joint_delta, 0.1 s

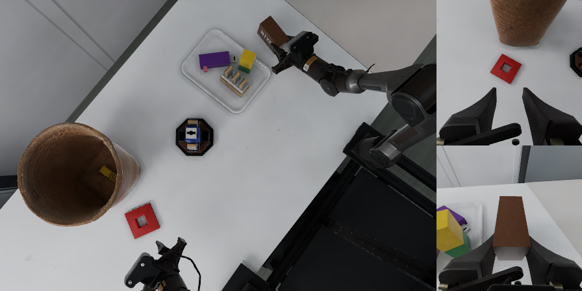R joints -5 108 -34 3 -41 0, 430 -374 83, 86 -18 -48, -20 -98 1, 41. L joints 5 73 -44 -7 30 6, 323 323 173, 57 3 -82, 4 -100 -1, 42. Camera 335 44 938, 5 -6 -100, -77 -64 0

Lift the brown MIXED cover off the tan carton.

R494517510487477511459 L500500500500500500501
